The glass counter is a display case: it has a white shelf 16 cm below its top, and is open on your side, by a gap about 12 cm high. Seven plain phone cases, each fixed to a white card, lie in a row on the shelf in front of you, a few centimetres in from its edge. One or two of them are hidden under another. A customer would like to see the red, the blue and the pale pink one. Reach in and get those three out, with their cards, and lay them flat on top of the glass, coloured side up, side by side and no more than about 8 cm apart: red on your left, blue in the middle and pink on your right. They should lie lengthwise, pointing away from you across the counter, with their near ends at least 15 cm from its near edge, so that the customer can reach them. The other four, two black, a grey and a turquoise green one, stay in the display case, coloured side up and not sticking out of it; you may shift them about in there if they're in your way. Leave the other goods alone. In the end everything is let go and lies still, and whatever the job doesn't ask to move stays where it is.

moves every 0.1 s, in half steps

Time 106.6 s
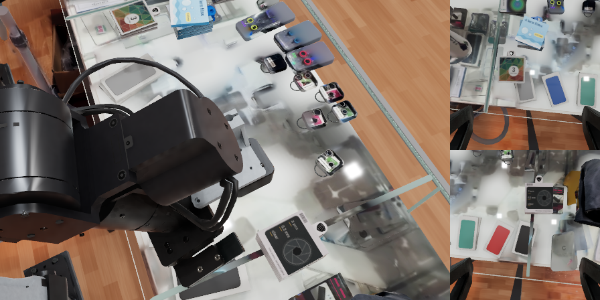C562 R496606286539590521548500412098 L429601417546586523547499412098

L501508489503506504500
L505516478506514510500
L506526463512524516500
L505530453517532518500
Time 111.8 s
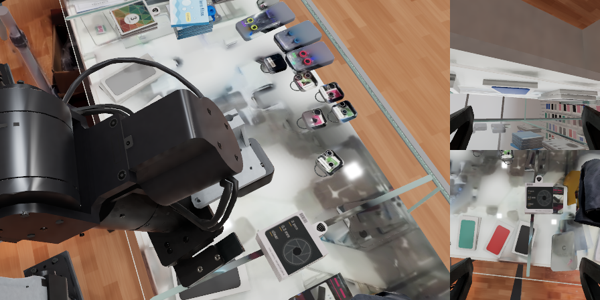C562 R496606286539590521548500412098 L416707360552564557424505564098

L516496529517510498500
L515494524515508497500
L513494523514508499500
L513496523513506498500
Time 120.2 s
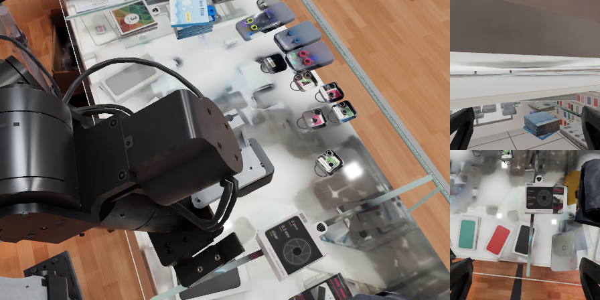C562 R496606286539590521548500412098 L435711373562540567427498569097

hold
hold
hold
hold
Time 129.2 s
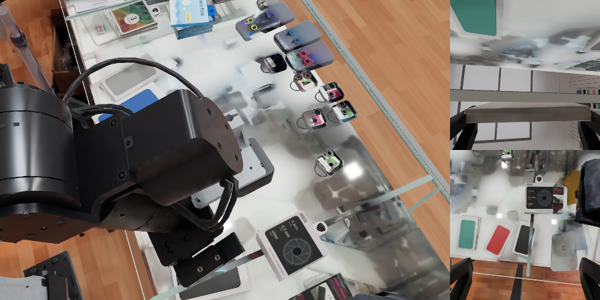C562 R496606286539590521548500412098 L436675357567558548440503580090

L512498520517504498490
L510502519516504500490
L508506520515504501490
L508508520515502501490
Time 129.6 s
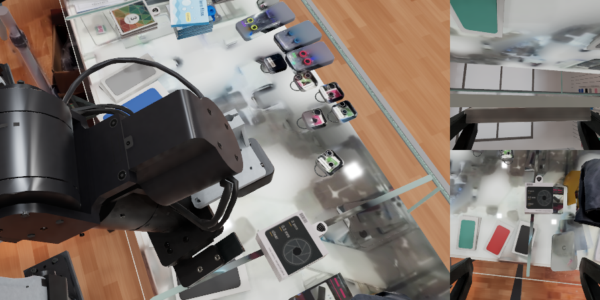C562 R496606286539590521548500412098 L439675358568556547441503581090

L501508519514502503490
L498508517512502502490
L494508515510500503490
L494506515510500503490
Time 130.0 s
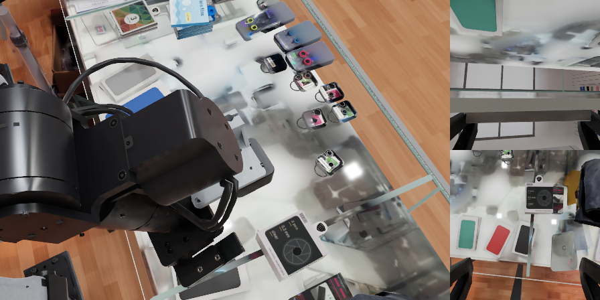C562 R496606286539590521548500412098 L440676358568555547442502581090

L492506514510500503490
L492506514510500503490
L492506514510498503490
L492506514510498503490
L495506513508500502490
L496506512506500501490
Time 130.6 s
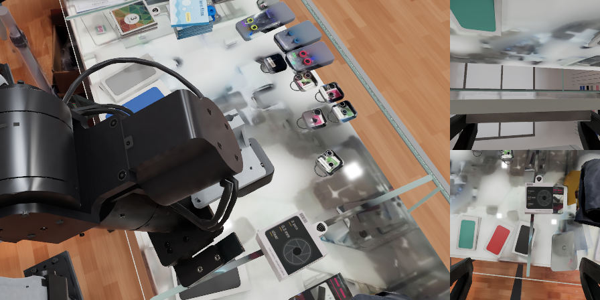C562 R496606286539590521548500412098 L440676358568555548442501581090

L493506512508500502490
L493506512508498502490
L493506512508498502490
L497502505502500501514
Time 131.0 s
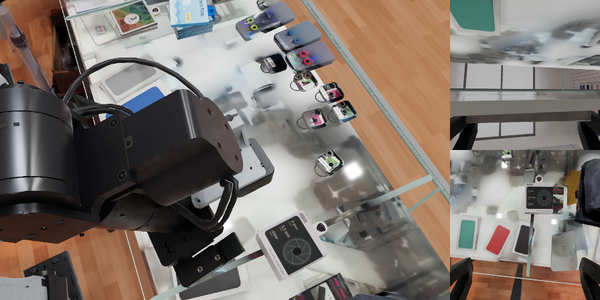C562 R496606286539590521548500412098 L440676359568555548442501582090

L501500498498500499510
L505480512510496490507
L512456524521492477500
L514442530528488469500
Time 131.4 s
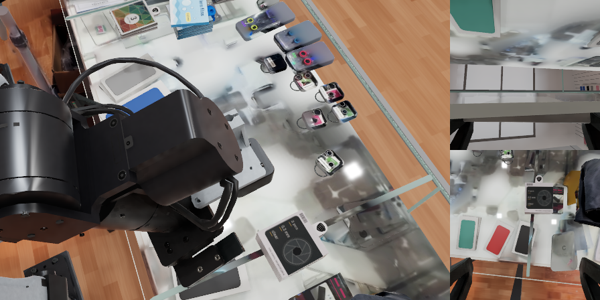C562 R496606286539590521548500412098 L440676359568556548442501582097

L514430537533486463500
L513436532523486469500
L510446524514488478500
L507450517500486484500
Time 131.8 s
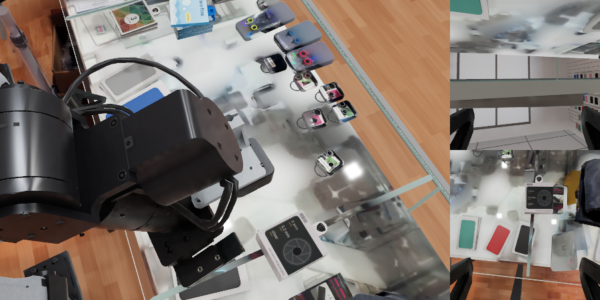C562 R496606286539590521548500412098 L440672363568548555438498579097

L510446510490484485500
L518440500475478482500
L525440495467474480500
R489510503496492500500 L531444496461468479500
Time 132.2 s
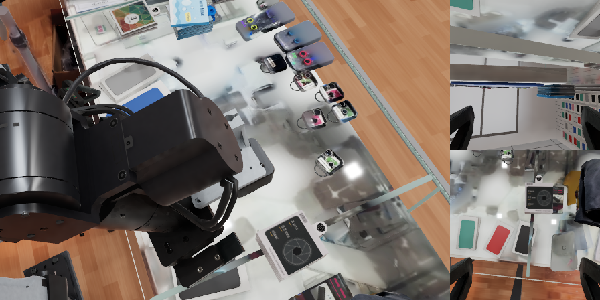C562 R496606286539590521548500412098 L439669365562554557431502573097

R478520507489486499500 L535446498461466479500
R461538509480474499500 L537450499462462478500
R451544510474464493500 L538452502463460476500
R446548508469458490500 L539456503464458474500
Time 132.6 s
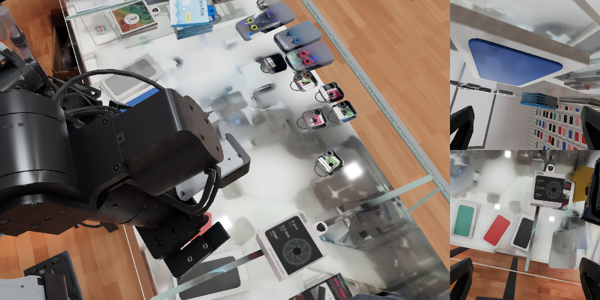C562 R489613288535592519559494420098 L442665366550566557417518553097

R445550505466456491500 L537460506468458476500
R447552501466456491500 L537464506470458475500
R450554501466458491500 L536470508474456477500
R451556499467456489500 L536472508474456477500
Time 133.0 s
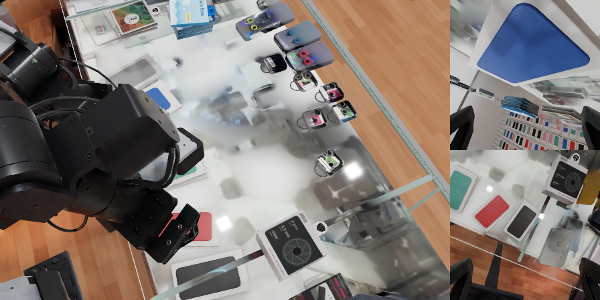C562 R480621290533594514575483436098 L444664367542572555409528531097

R454556498467456489500 L536472508476456476500
R454556496469456490500 L536472508476454476500
R456556497469456490500 L537474511477454474500
R456556497470456488500 L537476511477454474500
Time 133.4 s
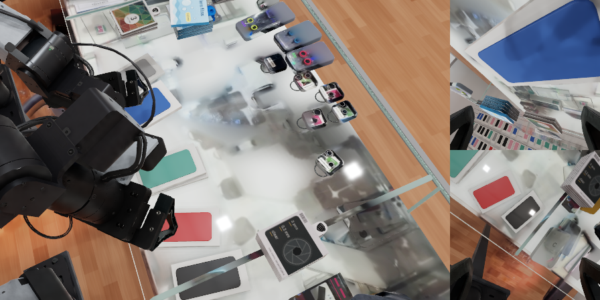C562 R470632292532594507589473463098 L447663369531580552407536500097

R459556496470458488500 L536476513479454475500
R459554496473458488500 L536478510481454476500
R463554496473458488500 L536478510481452476500
R464554499473458488500 L535478512481452476500
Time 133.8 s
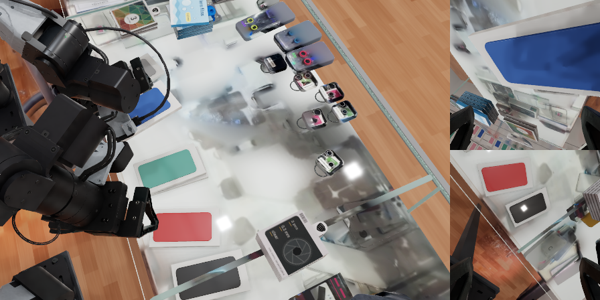C562 R462642292534594502594467491098 L450663370524585547412540473097

R466554500474458489500 L535478512482452474500
R466552504474458489500 L533478511484452475500
R465550506477458488500 L531480510483452477500
R466548513477458488500 L530482512484452475500
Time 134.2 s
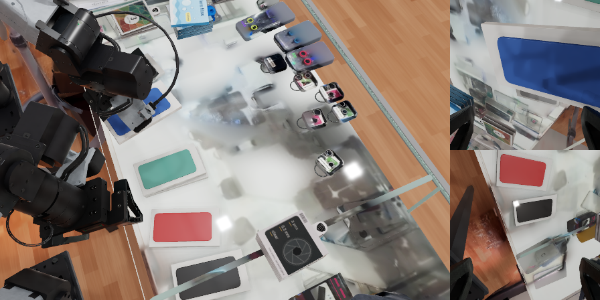C562 R454651294536593499591464521098 L452663371518589541425540447097

R466548516475460487500 L528482511485452476500
R465548520475462487500 L525482509485452476500
R464548521478462486500 L524482506485452476500
R460546524478464486500 L523484508485452476500
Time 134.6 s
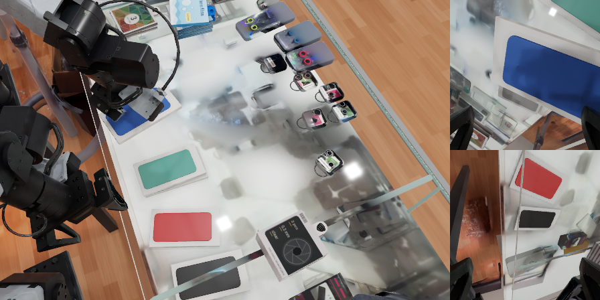C562 R448658298540592497582466545098 L453664371516592535441537428097

R459544526479464484500 L523484508487452477500
R458548528480464482500 L521484507487450477500
R457548525480462482500 L521484507487450477500
R459550521478462482500 L521486507486450479500
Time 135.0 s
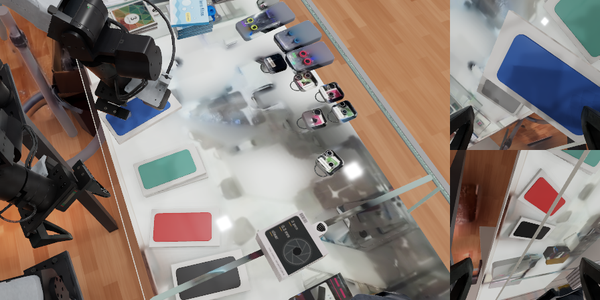C562 R439665304546589496567468568098 L453665371513595528464531412097

R459552521479462480500 L521486507486450479500
R462556520480462478500 L524488506487450477500
R464556521480460478500 L527488505489450478500
R473560522481460476500 L524490506488448480500
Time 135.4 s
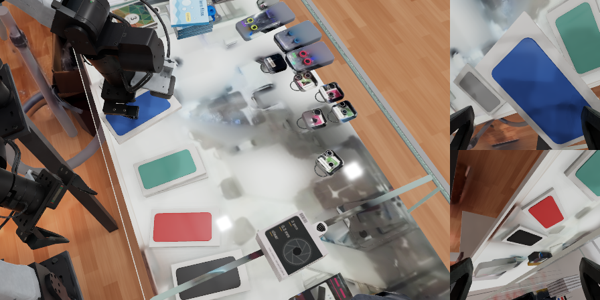C562 R430677307556583495545474585098 L453665370513597519492520402097

R478562524479458475500 L521492507488448480500
R490564527479458475500 L523494508488448480500
R502564530477456474500 L519498508489448483500
R519562528477456472500 L514500508490448485500
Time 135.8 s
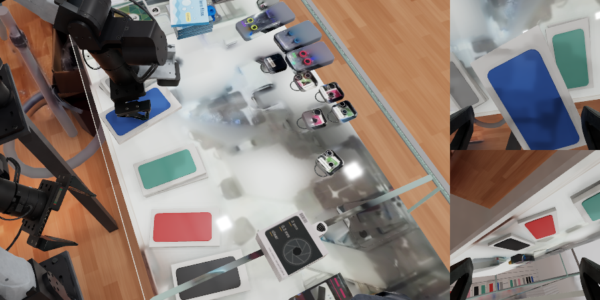C562 R429690310565576498526481595098 L456666369516598512519509402097

R532562524476456469500 L510504507489448487500
R548554516476458469500 L509506509490452488500
R554540509476464469500 L510504512494456490500
R559528500478468470500 L510502512496464491500
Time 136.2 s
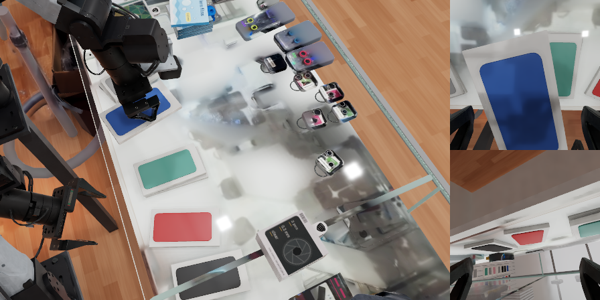C562 R433701313573568503506488599098 L457667368518598506542498409097

R550514495482476474500 L509500514501474494500
R547506493483482477500 L506500514503478495500
R542504493485486481500 L505500516506482494500
R542506493487488482500 L507500517507484495500
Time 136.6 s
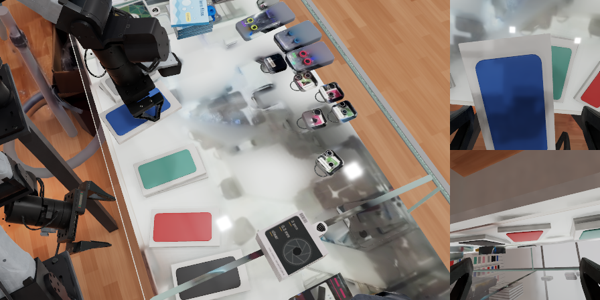C562 R438703313577563505499493600098 L457668367518598503550494414097

R539504491489488483500 L506498519507488495500
R534502491488488484500 L508496518509490496500
R532500492490490485500 L508496518510490494500
R532500492490490485500 L507498517510490494500
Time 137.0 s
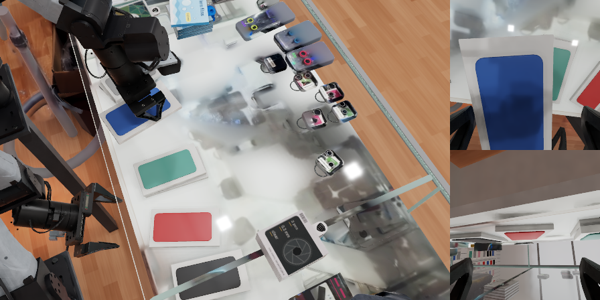C562 R441705312580560506495496600098 L457668367518598502555492417097

R532500492490492485500 L507498517510490494500
R527498492489492487500 L506498519511492497500
R521498491492494489500 L507494517512496495500
R515496492493494492500 L508494520512498495500
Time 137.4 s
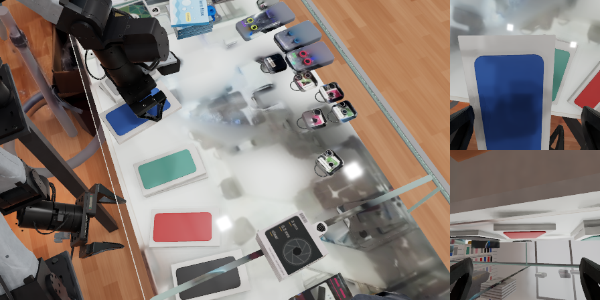C562 R444705312581558506493499600098 L457669367519598502558490419097

R515496492493496492500 L508494520512498495500
R513496493495496493500 L508494520514498496500
R513496493495496493500 L505496516511500497500
R510496494497498494500 L503496515511500497500
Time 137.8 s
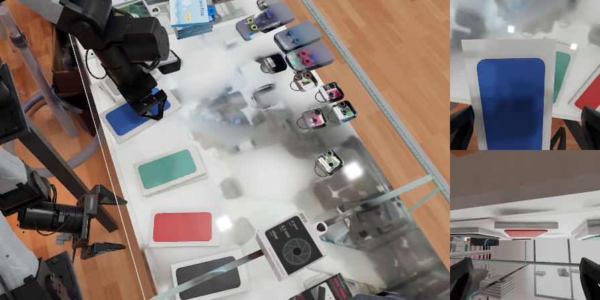C562 R445705312582556506492501600098 L458669368520598503559491419097

R506498497 L503496511508500498500
R504498497 L501496507
L501496503
hold
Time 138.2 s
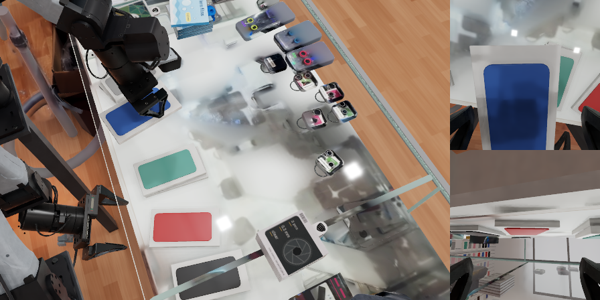C562 R445705311583555506491501600098 L458668369520598506559493420097

hold
hold
L501496498
L501496498
L501496498
L501496498
L501498498
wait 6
R528508506498496495500
R557516512497494489500
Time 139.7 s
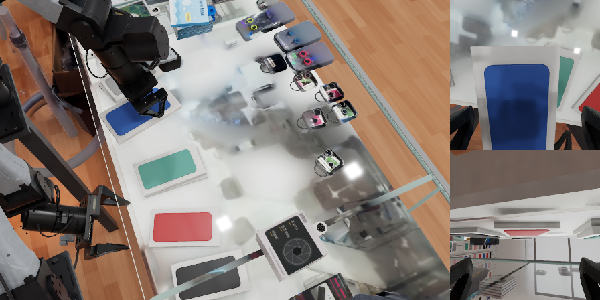C562 R447706312583555507493498600098 L458668369520598507559493419097

R580518515491490484500
R565508510484486483500
R565504510477482479500
R568508516480480478500
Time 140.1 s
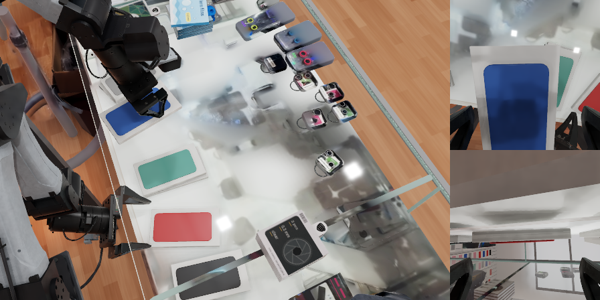C562 R459710314585551509492495600098 L458668369520598506559493419097

R573508512478482477500
R549498497470484480500
R523494492467484485500
R505492503480488491500
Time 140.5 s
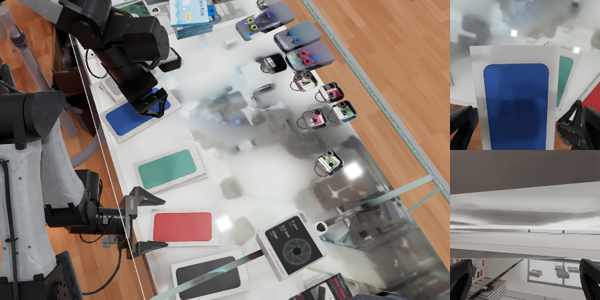C562 R466711314588546510487503599098 L458668369520598506559493419097

R502494505489492494500
R502494505494496494500
R502496505497498496500
R502496505
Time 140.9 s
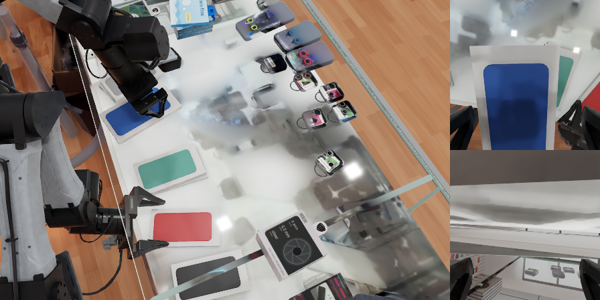C562 R466711314589545510485508599098 L458668369520598506559493419097

R501498507
R494508506494494503500 L491518500501500507500
R492514507486490509500 L484534500501500514500
R488520505483488511500 L478546502503500520500
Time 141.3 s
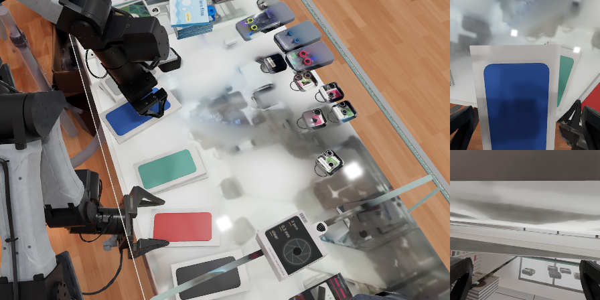C562 R466711315588546510482512598098 L458669369519598506559494419097

R488522505484490512500 L478548502502500522500
R489518494492498511500 L483546502501500519500
R493516487499504511500 L487538502501500514500
R493514483504510509500 L488536501501500514500
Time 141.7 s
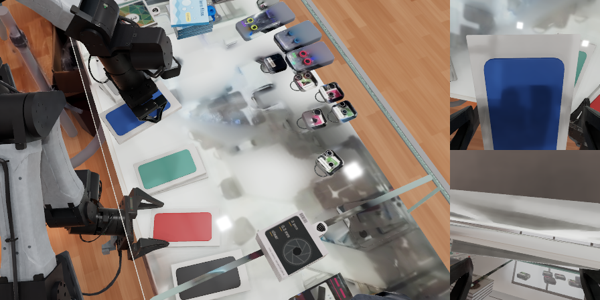C562 R465712314587548509480518596098 L456673369513599507559498419097

R494512486504510509500 L488532501502502513500
R491516491514512512500 L490528502502500510500
R487520500523514517500 L493522501502500508500
R484524500525516520500 L493520501501500507500
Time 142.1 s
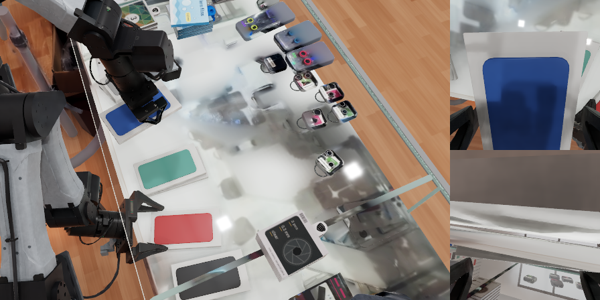C562 R465713312586550507484513598098 L455674369511599507559499419097

R482526500527518521500 L492520502501500507500
R487522500522514518500 L492520502502500508500
R488518501515510515500 L495518502501500507500
R491514500508506511500 L496510503
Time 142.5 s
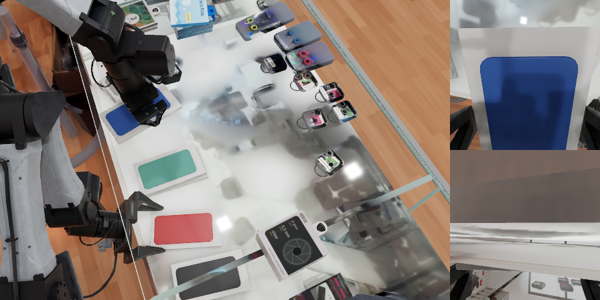C562 R464715312584554507489505599098 L455677369508599508559501419097

R492512498506506510500
R493512501507504508477 L500500500500500500478
R493510501505504507477 L503500499500500500478
R494508499503504506486 L500500500500500500487
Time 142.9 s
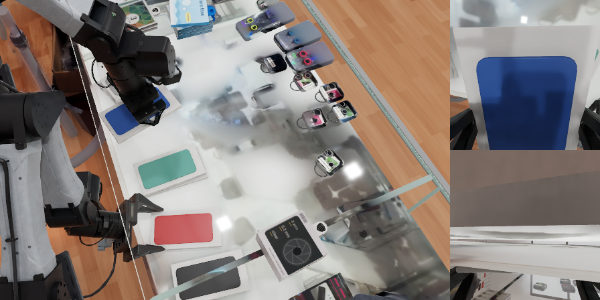C562 R464715312584554507490503599090 L454677370508599508559502419090

R495508502503502506486 L502500501500500500487
R495508502503502506486 L502500501500500500487
R495508502
R496508500
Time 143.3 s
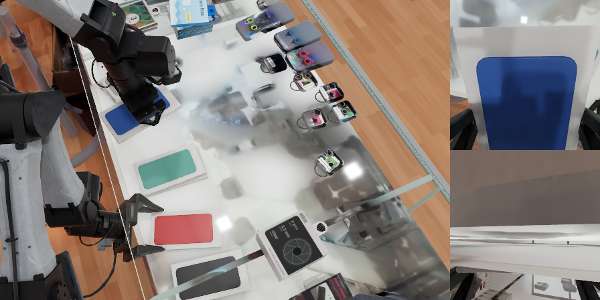C562 R464715312584554506491503600090 L454677369508599508559502419090

R495508502
R495508502
R495508502
R495508502
R495508502
R495508502
R490500502501500503490 L510470498499500488490
R486492501500500500490 L517440498498500478490
R486488501503502499490 L520428497498500474490
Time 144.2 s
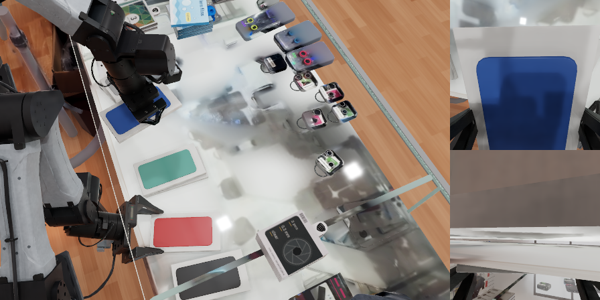C562 R463715310584554504493504600090 L455675369511599507558500419090

R466480509505494496490 L544432503498504478490
R448474513505488491490 L563454509499508488490
R430470524510484494490 L583474515501512494490
R425468535518486496490 L585492518502514501490
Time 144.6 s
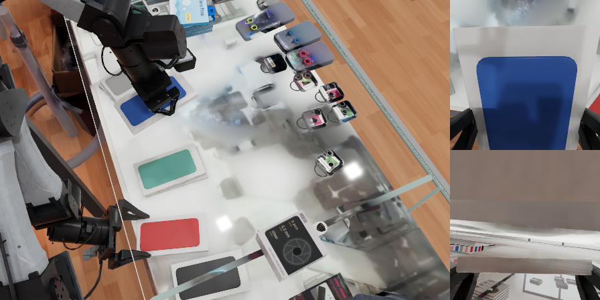C562 R455713308585552506486513598090 L466668370517598507555496417090

R431468540522488498490 L575496517501514503490
R426468542522488501490 L576494515500514500490
R420466539519488503490 L576492515499514497490
R411466539518486505490 L577496516501514498490
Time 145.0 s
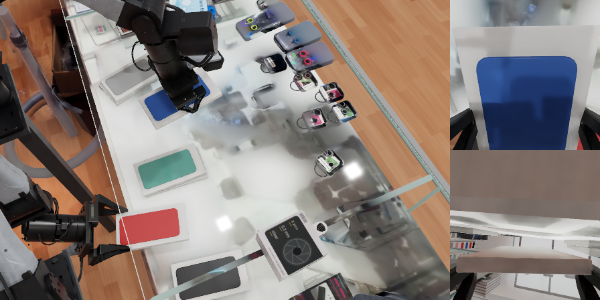C562 R444709311585551513479512597090 L479669373515599507550499413090

R434476535520490506490 L551496511500510500490
R433476532517492507490 L548498512500510500490
R429472528511490506490 L552498512498510499490
R411468532510486507490 L567502515499510497490
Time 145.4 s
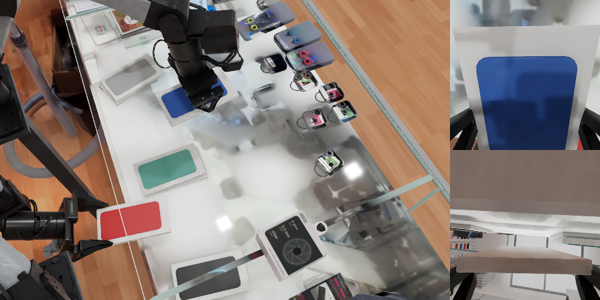C562 R433707313584552517474509596090 L488670374514599507545500411090

R426476533511490508490 L545502513498508499490
R426474529509490509490 L539500512500508500490
R423468525507490508490 L540496510499508497490
R409464526507486508490 L546498511499508497490
